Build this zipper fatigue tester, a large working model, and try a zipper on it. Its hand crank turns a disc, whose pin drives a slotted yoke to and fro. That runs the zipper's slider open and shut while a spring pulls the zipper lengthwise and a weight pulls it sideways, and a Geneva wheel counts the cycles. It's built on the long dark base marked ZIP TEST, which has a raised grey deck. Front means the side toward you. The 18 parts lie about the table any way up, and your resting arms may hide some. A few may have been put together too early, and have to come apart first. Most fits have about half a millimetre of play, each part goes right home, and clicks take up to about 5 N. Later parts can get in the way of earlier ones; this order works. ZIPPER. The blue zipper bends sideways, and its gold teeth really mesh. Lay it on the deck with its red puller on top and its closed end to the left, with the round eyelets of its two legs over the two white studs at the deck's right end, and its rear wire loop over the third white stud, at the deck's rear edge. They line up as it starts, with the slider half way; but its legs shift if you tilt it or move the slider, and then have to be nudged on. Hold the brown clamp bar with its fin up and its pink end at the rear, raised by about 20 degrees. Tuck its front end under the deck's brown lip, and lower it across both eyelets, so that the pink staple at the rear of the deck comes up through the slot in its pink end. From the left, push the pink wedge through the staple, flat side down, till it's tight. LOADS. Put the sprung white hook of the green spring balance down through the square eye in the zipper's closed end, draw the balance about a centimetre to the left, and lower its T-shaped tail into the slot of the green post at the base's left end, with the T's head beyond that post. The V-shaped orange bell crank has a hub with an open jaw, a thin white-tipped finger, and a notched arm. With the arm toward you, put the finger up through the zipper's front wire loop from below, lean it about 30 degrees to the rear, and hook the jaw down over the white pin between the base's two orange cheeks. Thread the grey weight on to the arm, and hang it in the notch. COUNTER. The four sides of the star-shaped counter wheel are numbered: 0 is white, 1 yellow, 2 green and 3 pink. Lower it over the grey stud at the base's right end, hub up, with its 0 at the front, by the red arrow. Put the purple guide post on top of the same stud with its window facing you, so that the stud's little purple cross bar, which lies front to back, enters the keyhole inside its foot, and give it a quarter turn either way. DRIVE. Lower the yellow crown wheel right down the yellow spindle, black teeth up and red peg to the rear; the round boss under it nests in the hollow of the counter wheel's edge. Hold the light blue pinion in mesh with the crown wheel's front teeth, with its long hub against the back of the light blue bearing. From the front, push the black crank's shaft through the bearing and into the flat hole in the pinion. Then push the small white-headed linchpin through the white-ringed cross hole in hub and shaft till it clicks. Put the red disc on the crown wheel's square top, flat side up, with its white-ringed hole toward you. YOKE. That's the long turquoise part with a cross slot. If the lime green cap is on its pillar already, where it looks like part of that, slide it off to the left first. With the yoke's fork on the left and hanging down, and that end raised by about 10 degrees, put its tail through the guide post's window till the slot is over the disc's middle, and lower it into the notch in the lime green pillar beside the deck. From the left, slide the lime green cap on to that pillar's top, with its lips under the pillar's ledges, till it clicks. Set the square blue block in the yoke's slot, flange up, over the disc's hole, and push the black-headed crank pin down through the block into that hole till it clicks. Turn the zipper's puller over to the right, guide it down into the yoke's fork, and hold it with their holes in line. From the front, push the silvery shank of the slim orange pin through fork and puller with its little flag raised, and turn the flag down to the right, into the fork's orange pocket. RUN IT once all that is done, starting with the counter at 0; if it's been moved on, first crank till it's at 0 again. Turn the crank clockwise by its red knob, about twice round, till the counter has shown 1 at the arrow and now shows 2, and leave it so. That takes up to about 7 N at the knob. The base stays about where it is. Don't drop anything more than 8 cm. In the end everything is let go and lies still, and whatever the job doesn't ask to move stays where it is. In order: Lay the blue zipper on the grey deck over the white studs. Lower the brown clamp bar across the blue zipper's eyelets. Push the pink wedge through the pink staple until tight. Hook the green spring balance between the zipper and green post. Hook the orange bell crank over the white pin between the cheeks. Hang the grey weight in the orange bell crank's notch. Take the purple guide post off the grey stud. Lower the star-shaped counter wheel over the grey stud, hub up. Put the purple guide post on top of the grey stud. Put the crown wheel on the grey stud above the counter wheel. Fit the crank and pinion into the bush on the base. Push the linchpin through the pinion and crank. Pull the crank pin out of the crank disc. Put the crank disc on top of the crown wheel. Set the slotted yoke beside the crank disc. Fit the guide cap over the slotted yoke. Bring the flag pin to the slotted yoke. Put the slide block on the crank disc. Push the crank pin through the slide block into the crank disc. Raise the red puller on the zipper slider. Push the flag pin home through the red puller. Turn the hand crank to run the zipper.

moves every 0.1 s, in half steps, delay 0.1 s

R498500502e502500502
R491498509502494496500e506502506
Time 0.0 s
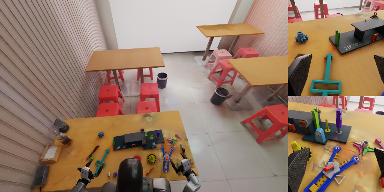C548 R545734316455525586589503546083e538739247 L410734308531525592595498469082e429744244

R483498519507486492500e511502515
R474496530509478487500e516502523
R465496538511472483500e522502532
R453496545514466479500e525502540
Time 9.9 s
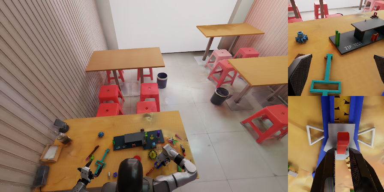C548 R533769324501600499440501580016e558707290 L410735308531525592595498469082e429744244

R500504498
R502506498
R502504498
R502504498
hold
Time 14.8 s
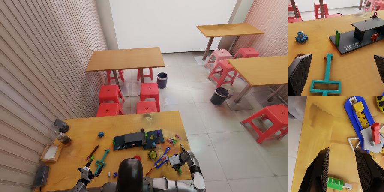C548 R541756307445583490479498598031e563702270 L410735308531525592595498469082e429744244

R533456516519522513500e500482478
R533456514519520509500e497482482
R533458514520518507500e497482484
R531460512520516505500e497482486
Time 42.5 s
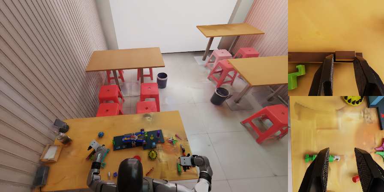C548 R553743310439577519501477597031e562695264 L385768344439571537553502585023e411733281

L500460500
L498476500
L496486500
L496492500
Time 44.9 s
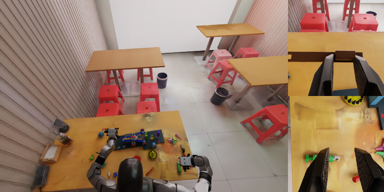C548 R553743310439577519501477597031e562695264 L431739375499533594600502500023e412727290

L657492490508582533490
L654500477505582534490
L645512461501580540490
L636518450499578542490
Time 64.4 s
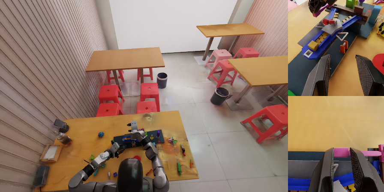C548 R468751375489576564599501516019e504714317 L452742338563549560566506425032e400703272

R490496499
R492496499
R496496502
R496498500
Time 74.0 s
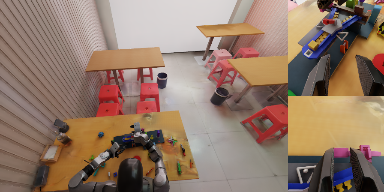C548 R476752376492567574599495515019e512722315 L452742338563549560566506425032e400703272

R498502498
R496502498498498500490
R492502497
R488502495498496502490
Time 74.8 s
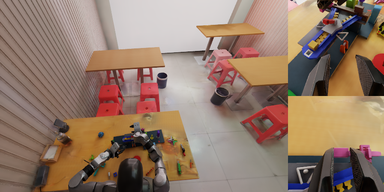C548 R476752376493568573599494515019e511722315 L452742338563549560566506425032e400703272

R488500495
R488500495
R488500495
R490500497
R490500497
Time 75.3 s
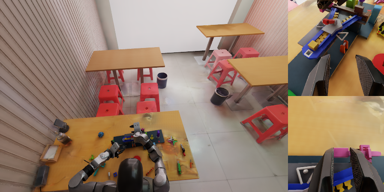C548 R476752376493568573599494515019e511722315 L452742338563549560566506425032e400703272

R492500497500496504490
R496502498500498506490
R496504500499500508490
R498504500499500508490
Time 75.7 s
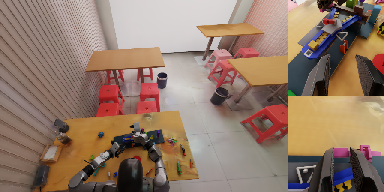C548 R476752376493567573599494515019e511722315 L452742338563549560566506425032e400703272

R500504500500502506490
R500504500
R506504500500502502490
R512506501
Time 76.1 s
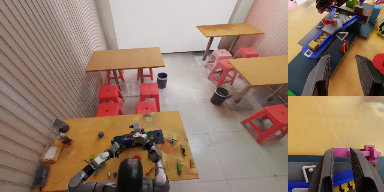C548 R474751376489567573599497517019e511723315 L452742338563549560566506425032e400703272

R518506503
R520508503498506496490
R520508505498508496490
R520508507498508498490
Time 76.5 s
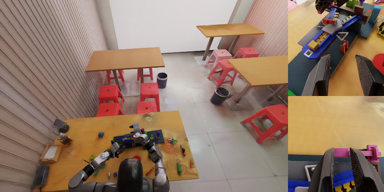C548 R473751375488567573598498518019e512723314 L452742338563549560566506425032e400703272

R520506507498506500490
R521506508
R522506506498504500490
R524504504498502498490
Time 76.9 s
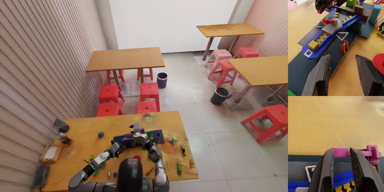C548 R473751376487567573599500517019e512723315 L452742338563549560566506425032e400703272

R524506504
R524508504500506494490
R524508506500506494490
R526508506500506494490
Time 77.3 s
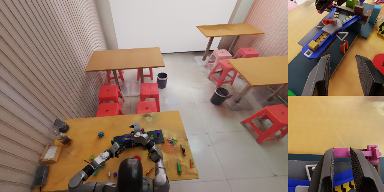C548 R473751375486567572598501519019e512723315 L452742338563549560566506425032e400703272

R531508508501508492490
R539508511501512490490
R547508514503514488490
R553510516503516486490
R553510516503514486490
R557508516503516484490
R561508519503518484490
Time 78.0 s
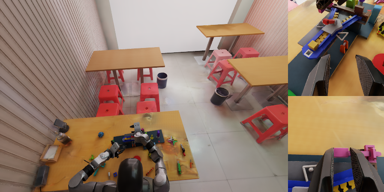C548 R474751376487567573598500518019e513723315 L452742338563549560566506425032e400703272

R565508519503518484490
R561508519503516486490
R563508519503518484490
R500500500500500500490
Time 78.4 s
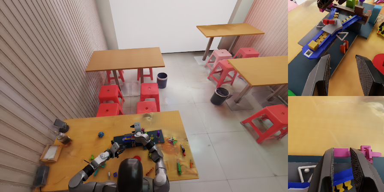C548 R475751376489567573599498517019e513723315 L452742338563549560566506425032e400703272

R500500500
R506502500
R508502503
R510502503
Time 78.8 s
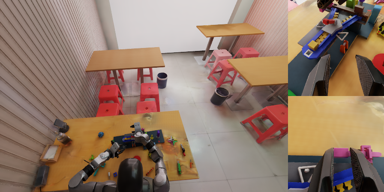C548 R475751376489567573599498517019e513723315 L452742338563549560566506425032e400703272

R510502503
R506502502
R502502500
R500502500
R496502500
R496504500500500500490
R498504500
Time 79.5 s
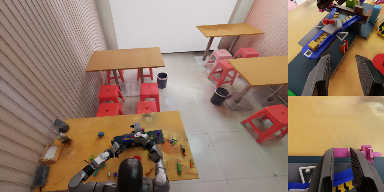C548 R475751376489567573599498516019e512723315 L452742338563549560566506425032e400703272

R502506500
R502508500502500502490
R502508500
R502508500
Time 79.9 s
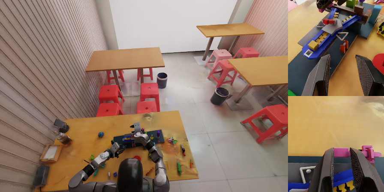C548 R475751376489566574599499516019e513723314 L452742338563549560566506425032e400703272

R504506496500498498490
R504506494500496496490
R506510496498498494490
R506512498498504494490
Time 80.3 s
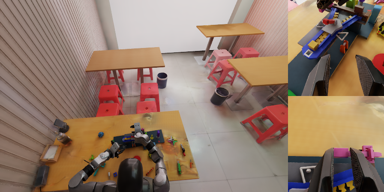C548 R475751376488565575599499517019e513724314 L452742338563549560566506425032e400703272

R508512503498506498490
R510512505498508502490
R510508505496504504490
R512506507496500506490
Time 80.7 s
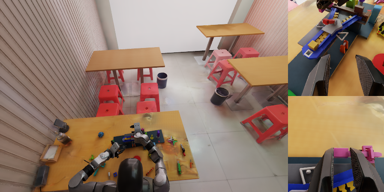C548 R475751376489565575599499515019e513724314 L452742338563549560566506425032e400703272

R512504503496496504490
R514502501498494500490
R516504499500500496490
R516508501500506494490
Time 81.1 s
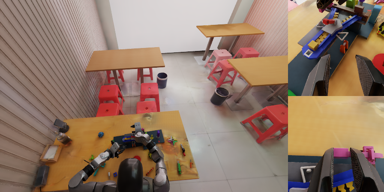C548 R475751376484566573598502519019e514723314 L452742338563549560566506425032e400703272

R516508501500506494490
R512508501500504494490
R518506503500504494490
R524508504501506492490
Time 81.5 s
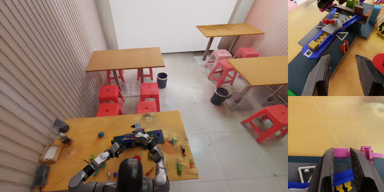C548 R476751376486566574598501518019e514724314 L452742338563549560566506425032e400703272

R528508506501508490490
R533508508501510488490
R539508509501510488490
R545508511501512486490
R549506514501514486490
R553508514501516484490
R555506514503516484490
R559504516503516484490
R563506517503518482490
R569508519503520480490
R567506519503520482490
R565504519503520482490
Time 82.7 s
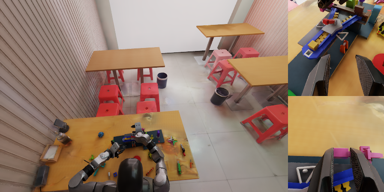C548 R476752376486566574598500518019e514724314 L452742338563549560566506425032e400703272

R565504519503520482490
R565504519503520482490
R565504519505520482490
R565504519505520482490
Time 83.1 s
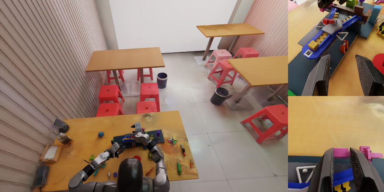C548 R476752376487566574598499518019e514723314 L452742338563549560566506425032e400703272

R565504519505520482490
R565504519505520484490
R553504514503516486490
R539502511503512490490
R527502508501508492490
R516502503500504496490
R504502500498502498490
R492502497498498502490
R494502498
R496502498
R498502498498498500519
R498502498500500500519
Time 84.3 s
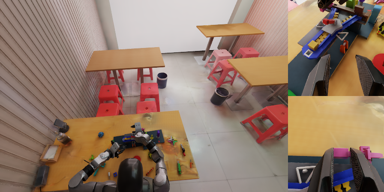C548 R476752376487566574598499518022e514723314 L452742338563549560566506425032e400703272

R500500500500500498513
hold
hold
hold
